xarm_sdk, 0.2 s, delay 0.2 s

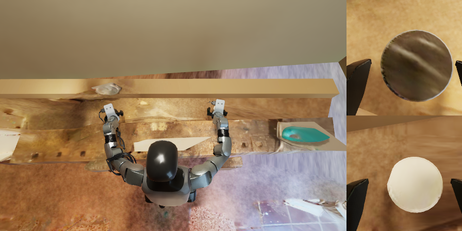R 421 -276 -1, 67 -11 -74, -17 -98 -1, 80. L 377 362 -12, 64 27 -73, 39 -92 0, 81. Camera -40 -36 1045, 37 2 -93, 4 -100 -1
right.set_servo_cartesian([420.7, -276.5, -0.5, -179.3, -42.6, -10.6])
right.set_gripper_position(835)
left.set_servo_cartesian([376.6, 362.5, -12.0, 179.8, -43.5, 23.0])
left.set_gripper_position(842)

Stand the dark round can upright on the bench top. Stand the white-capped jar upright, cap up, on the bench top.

right.set_servo_cartesian([421.6, -277.5, -0.6, -180.5, -42.7, -9.3])
right.set_gripper_position(278)
left.set_servo_cartesian([377.4, 363.1, -12.1, 179.8, -43.5, 22.6])
left.set_gripper_position(376)
